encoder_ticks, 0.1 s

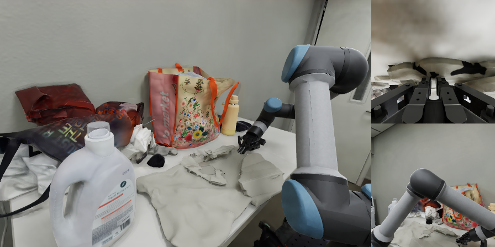R joints -228 -50 84 -73 -61 21, 520 -197 30, -9 83 -55, -99 -11 0, 8. Camera 27 569 446, 74 -59 -32, -60 -80 8
-545,1485,3000,1219,1355,2289,8

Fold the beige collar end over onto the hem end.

-545,1485,3000,1219,1355,2289,0
